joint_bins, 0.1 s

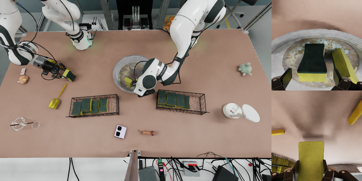R joints 1 14 -34 -148 68 112 18, 377 -568 74, 24 76 -61, -96 29 -1, 50. L joints -41 43 0 -80 -20 107 -48, 458 48 103, -42 -11 -90, 29 -96 -1, 84. Camera 829 25 931, -34 -1 -94, 0 100 -1

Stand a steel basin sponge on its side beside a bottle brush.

128 128 128 128 128 128 128 28 128 129 128 127 128 130 128 239
